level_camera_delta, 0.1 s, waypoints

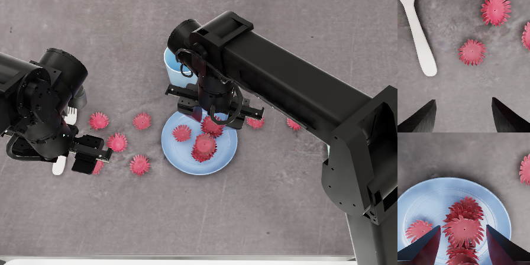R 42 680 333, 1 100 -2, 95 -2 -31, 44. L -204 636 235, 0 100 -1, 97 0 -26, 54. Camera 730, 2 91 42, 100 -2 0

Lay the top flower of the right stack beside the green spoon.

R500499501501499500487 L499500500501499500501
